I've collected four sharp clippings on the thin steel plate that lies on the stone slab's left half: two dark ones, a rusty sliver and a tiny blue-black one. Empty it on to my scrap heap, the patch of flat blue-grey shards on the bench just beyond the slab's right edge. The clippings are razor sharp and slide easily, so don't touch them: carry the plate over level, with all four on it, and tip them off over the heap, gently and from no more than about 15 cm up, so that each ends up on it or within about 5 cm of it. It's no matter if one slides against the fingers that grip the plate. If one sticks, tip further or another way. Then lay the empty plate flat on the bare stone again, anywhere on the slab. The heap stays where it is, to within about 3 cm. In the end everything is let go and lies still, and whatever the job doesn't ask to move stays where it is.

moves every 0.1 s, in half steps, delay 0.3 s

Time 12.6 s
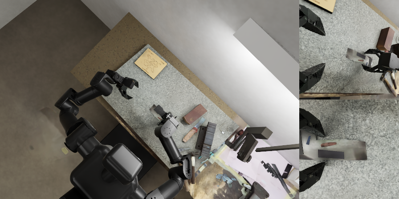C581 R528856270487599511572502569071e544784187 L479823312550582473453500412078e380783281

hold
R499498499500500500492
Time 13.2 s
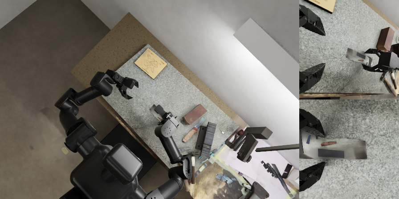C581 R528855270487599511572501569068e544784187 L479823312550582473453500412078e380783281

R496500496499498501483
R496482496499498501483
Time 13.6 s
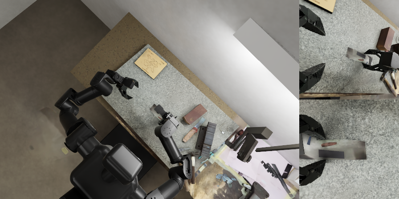C581 R528854270487598512572501569057e544783187 L479823312550582473453500412078e380783281

R504480510
R503492506
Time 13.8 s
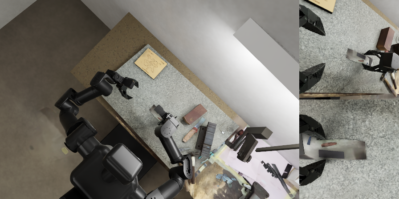C581 R527853269486599510572503569057e545783187 L479823312550582473453500412078e380783281

R503494506
R501494504
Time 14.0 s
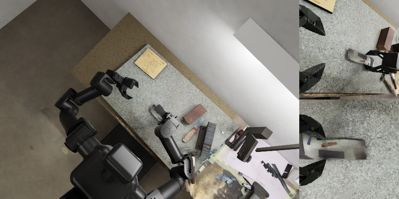C581 R527851269486599510572503569057e545782188 L479823312550582473453500412078e380783281

R501494504
R501494504
R503496503
hold
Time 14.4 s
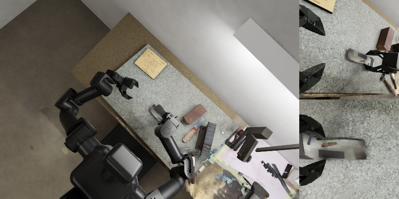C581 R527851269486599510572503569057e545782188 L479823312550582473453500412078e380783281

hold
hold
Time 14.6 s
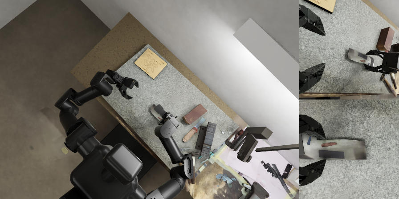C581 R527850270486599511572502569057e546781188 L479823312550582473453500412078e380783281

hold
R507492493
R515486487501502499490
R539470468501506499490
R556456454500508500490
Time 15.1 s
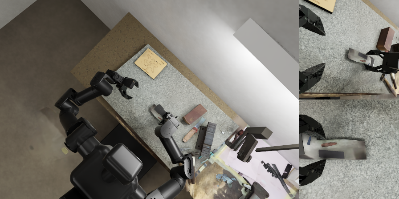C581 R527850269486598511572502569057e546781188 L479823312550582473453500412078e380783281

R574444444501512499490
R578438440501512499490
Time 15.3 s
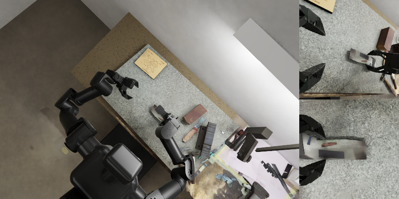C581 R529848268487598511573502569057e548780185 L479823312550582473453500412078e380783281

R580436435500512497490
R581436434501514496490
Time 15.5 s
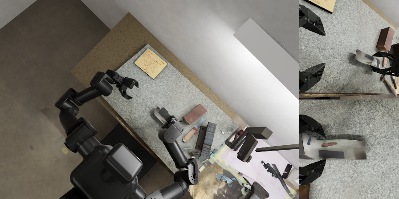C581 R535843263487598512575502566057e552778181 L479823312550582473453500412078e380783281

R580436435503514497490
R580436435501512499490
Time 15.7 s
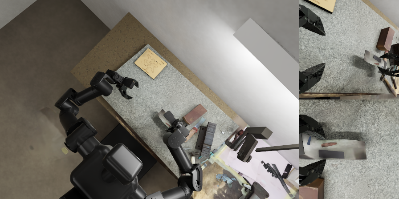C581 R542837256487598512577502564057e557774174 L479823312550582473453500412078e380783281

R584444434500512497490
R587450434500514497490
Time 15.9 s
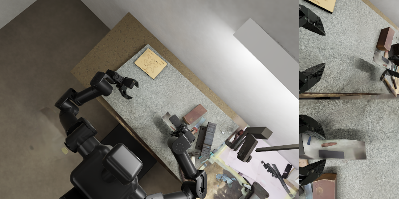C581 R550830250489598514580501560057e561770167 L479823312550582473453500412078e380783281

R588470430500514500490
R591486424500514500490e505464418
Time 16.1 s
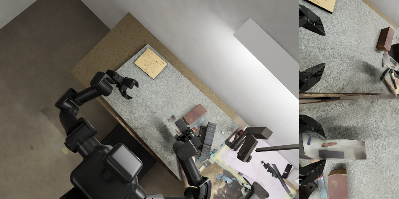C581 R557824243490598514582500557057e563766160 L479823312550582473453500412078e380783281

R595500420499518499490e499464421
R599500418499518499490
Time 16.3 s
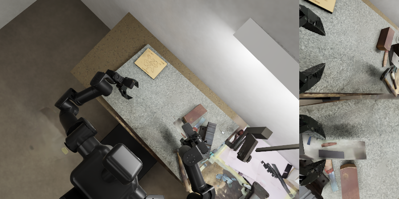C581 R566819237491598515584500554057e565763153 L479823312550582473453500412078e380783281

R598502420499516499490
R597504418497516500490
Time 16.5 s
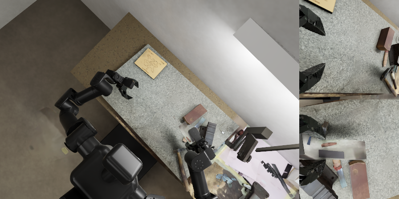C581 R574818230491598516587500550057e565759145 L479823312550582473453500412078e380783281

R597506418497518500490
R598506417499518499490
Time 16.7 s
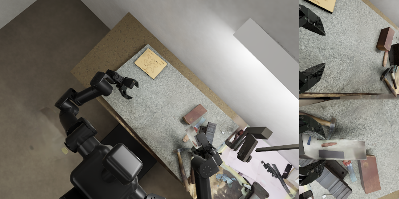C581 R584817223492598517589499546057e565756138 L479823312550582473453500412078e380783281

R598504420500516500490
R598504420499516501490
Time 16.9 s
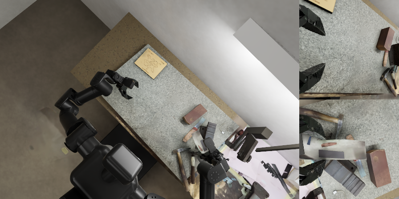C581 R593817216493598517591500542057e564754133 L479823312550582473453500412078e380783281

R599506424497518500490
R597506427497518500490
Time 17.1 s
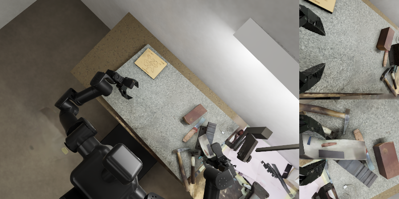C581 R602818209494598517593499537057e563751129 L479823312550582473453500412078e380783281

R585518438500514500490
R574534450503512500490
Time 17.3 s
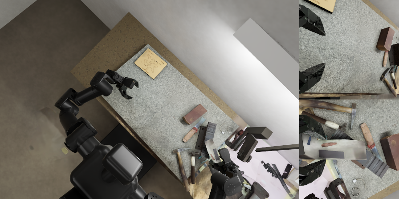C581 R612818201495598517595500533057e562750127 L479823312550582473453500412078e380783281

R543568470506508503490
R521594484507506504490
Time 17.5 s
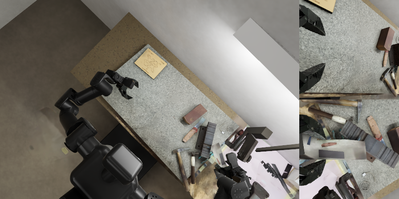C581 R622819194496599517596500528057e563749128 L479823312550582473453500412078e380783281

R501606493507504504490e487554516
R494604494506502506490e486556517
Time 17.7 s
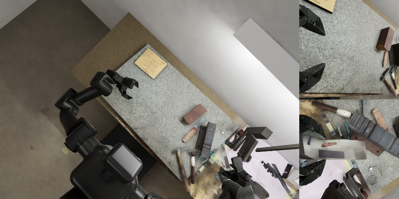C581 R629823190497598518597499525057e563751129 L479823312550582473453500412078e380783281

R491578497504502504490
R493550496
